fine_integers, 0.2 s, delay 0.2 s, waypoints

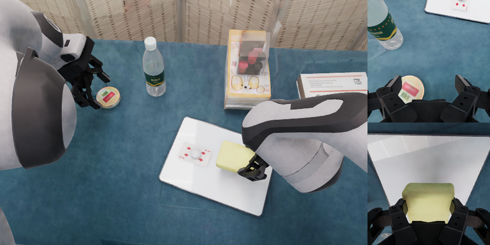R 435 -108 80, 10 41 -91, -97 23 0, 62. L 587 300 105, -1 -50 -87, -100 1 0, 85. Camera 90 18 832, 50 5 -86, 10 -99 0
43463,-10822,8038,-17276,21772,3771,6234,58714,29976,10477,19141,-19440,5104,8477

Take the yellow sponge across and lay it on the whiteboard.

42945,-13766,6052,-17640,21533,3917,2216,61972,33522,9030,19314,-19293,5189,8478
